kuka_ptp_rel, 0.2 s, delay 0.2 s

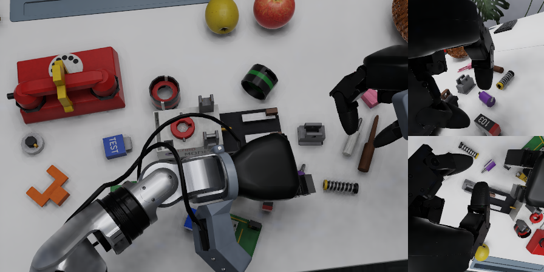R joints -32 -56 11 15 2 -19 65, 253 -190 184, -52 21 -83, 62 76 -19, 25, tips 4 68 127, 3 99 122, -41 42 60. L joints -38 20 -55 12 62 -27 2, 217 -81 62, 12 -16 -98, 13 98 -15, 38, tips 4 -61 120, 0 -113 126, -40 -49 61. Camera 54 30 776, 34 -3 -94, -8 -100 0

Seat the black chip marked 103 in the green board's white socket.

R: PTP_REL {A1 0.13, A2 -0.04, A3 -0.02, A4 -0.31, A5 0.01, A6 0.22, A7 -0.06}
R: GRIP(31.3)
L: PTP_REL {A1 -1.71, A2 -1.20, A3 -1.41, A4 2.80, A5 1.47, A6 -1.37, A7 1.00}
L: GRIP(34.5)
